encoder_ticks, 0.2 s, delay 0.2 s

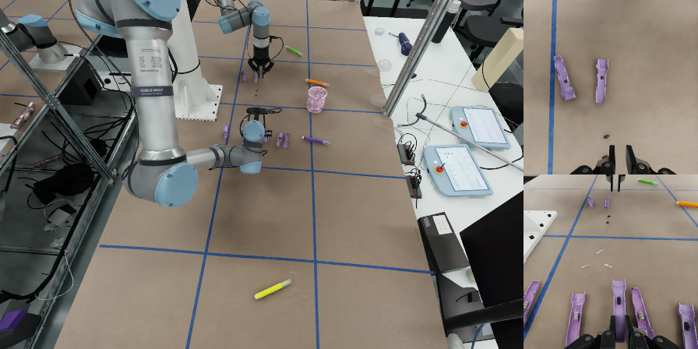R joints 31 -82 86 -9 121 -4, 346 -239 43, -1 66 -75, 100 1 0, 16. L joints -24 -122 -107 -85 -106 -163, 335 125 91, 0 0 -100, 100 -2 0, 18. Camera 419 -1125 1005, -3 56 -83, 100 7 1
2400,1113,3031,1943,3421,2002,16,1778,662,828,1084,838,197,18

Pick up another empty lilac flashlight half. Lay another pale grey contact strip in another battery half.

2401,1110,3028,1948,3422,2002,0,1777,658,831,1084,838,198,17
